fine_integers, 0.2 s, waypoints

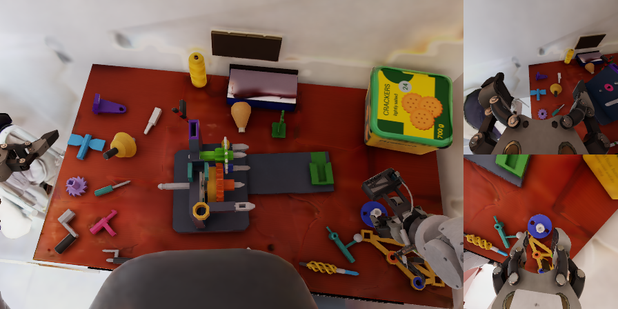R 329 -364 76, 43 11 -89, 45 -88 11, 48. L 452 348 294, 93 -24 -27, -26 -97 -3, 121. Camera 167 -24 852, 37 0 -93, 0 -100 0
32930,-36384,7646,29600,7563,7226,4763,45173,34780,29404,23724,-3401,18123,12060

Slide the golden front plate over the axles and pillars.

31264,-38424,7972,30394,5734,5525,4842,45173,34780,29404,23724,-3401,18123,12060
